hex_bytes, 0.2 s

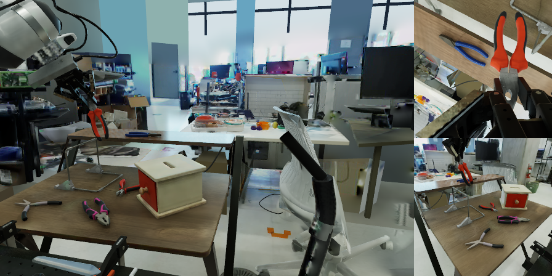R -381 107 898, 36 80 47, -89 44 -8, 25. Camera 373, 0 25 97, 100 0 0

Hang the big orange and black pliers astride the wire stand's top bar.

7D88D67C17927C5A09FFC
